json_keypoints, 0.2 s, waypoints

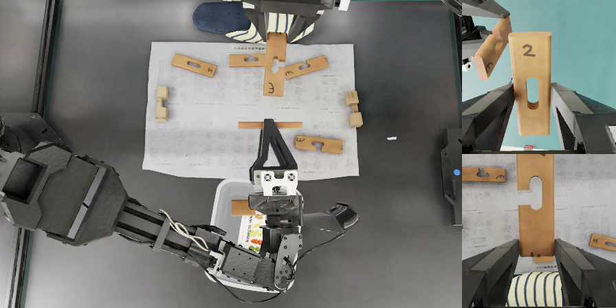R 144 -31 282, -37 3 -93, 8 100 0, 27. L 23 -26 217, 99 5 16, 16 5 -99, 27. Camera -141 14 790, 22 3 -98, 3 -100 -2
{"right": {"points": [187.9, -34.0, 393.2, 141.8, -54.1, 281.8, 145.5, -7.2, 281.7]}, "left": {"points": [-94.9, -31.4, 197.9, 27.1, -24.4, 193.9, 19.8, -26.8, 240.1]}}

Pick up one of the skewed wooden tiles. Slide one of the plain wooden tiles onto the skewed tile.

{"right": {"points": [186.9, -34.6, 394.6, 142.2, -41.6, 283.0, 143.8, -21.7, 282.9]}, "left": {"points": [-90.7, -33.3, 203.1, 29.0, -25.9, 213.5, 25.7, -26.6, 233.2]}}
